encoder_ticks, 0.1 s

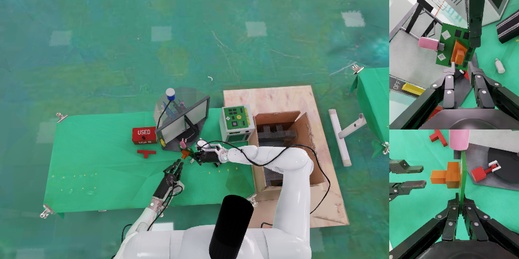R joints 101 -70 -130 70 -15 -10 20, 446 67 123, 22 64 -74, 83 -52 -20, 4. L joints -10 66 20 -55 6 47 119, 406 137 142, 86 -45 -22, -45 -51 -73, 22. Camera 53 59 1468, 38 0 -93, -2 -100 -1
3192,1255,569,2845,1874,1930,2277,4,1934,2799,2276,1423,2121,2586,3405,22

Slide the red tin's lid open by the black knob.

3106,1281,644,2934,1844,2119,2246,0,1922,2783,2277,1424,2087,2555,3330,23
